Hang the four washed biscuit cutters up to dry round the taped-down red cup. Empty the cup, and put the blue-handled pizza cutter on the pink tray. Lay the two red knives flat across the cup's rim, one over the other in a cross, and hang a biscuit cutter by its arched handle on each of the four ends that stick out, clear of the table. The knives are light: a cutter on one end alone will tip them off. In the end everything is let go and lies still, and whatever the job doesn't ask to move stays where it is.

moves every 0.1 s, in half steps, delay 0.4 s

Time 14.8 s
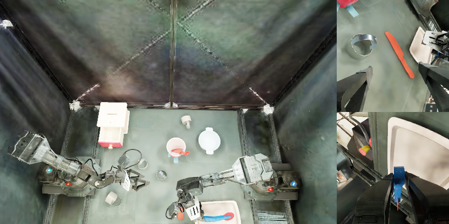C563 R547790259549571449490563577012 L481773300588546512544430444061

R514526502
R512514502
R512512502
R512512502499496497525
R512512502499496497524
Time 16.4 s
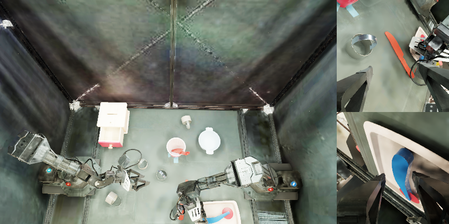C563 R552801259555567450495563578035 L481773300588546512545430444061

R481462513504508508500
R484466512505508506500
R486468512505508506500
R484468512505508506500
R484468512503506505500
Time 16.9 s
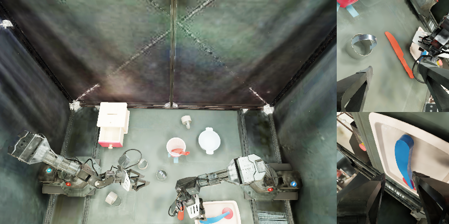C563 R550795262554568450498561579035 L481773300588546512545430444061

R484474510502506507500
R485476508500506506500
R486482506500504506500
R486484504500504506500
R486486504500504506500
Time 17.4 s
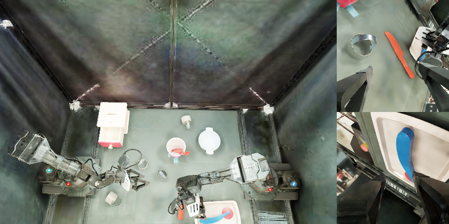C563 R550792263553569450501559581035 L481773300588546512545430444061

R486486504500504506500
R488488505
R493492502
R496496501
hold
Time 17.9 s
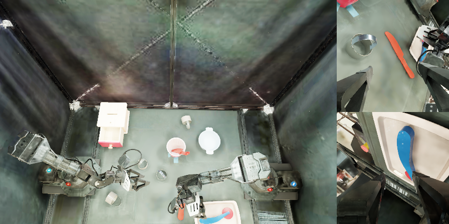C563 R549790264551570449501558581035 L481773300588546512545430444061

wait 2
R503476518509510499510 L513504492488502505500
R507454538517522499510 L525510481476506511500
R509456538515520498506 L528504484476504509500
R511464552515520498508 L533504487476504511500
R511468560518522495507 L536504484475504513500
